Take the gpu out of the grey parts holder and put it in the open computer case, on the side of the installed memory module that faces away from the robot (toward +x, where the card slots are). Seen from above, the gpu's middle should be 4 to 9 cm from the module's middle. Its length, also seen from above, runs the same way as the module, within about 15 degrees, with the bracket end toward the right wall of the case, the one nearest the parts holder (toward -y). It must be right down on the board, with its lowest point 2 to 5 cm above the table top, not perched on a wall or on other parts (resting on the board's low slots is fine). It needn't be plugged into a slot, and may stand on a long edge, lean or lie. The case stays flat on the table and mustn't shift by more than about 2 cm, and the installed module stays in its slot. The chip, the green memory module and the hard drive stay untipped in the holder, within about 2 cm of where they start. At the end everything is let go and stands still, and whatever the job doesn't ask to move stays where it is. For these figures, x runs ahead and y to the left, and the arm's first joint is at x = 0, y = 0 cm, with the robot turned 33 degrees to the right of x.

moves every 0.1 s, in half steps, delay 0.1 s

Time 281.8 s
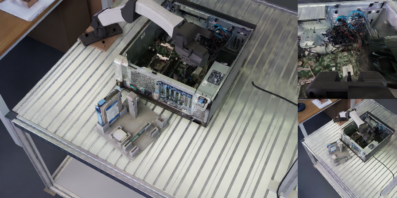C553 R546786508543574551579497438013

hold
hold
hold
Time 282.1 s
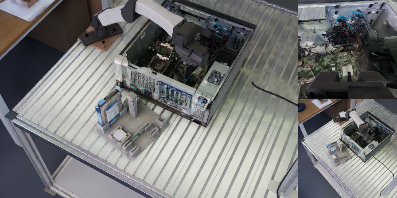C553 R546785508544574551579496438013

hold
hold
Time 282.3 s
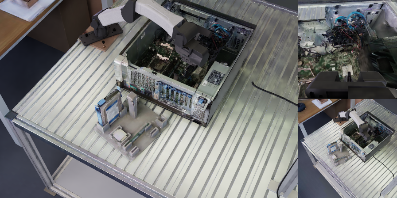C553 R546785508544574551579496438013

R498504499
R498506499
R498510499501500503490
R499516497
R499520497503500505490
R499520497
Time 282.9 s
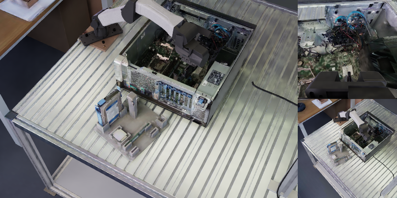C553 R546786508543574551579497438013

R499520497
R496518499501500503490
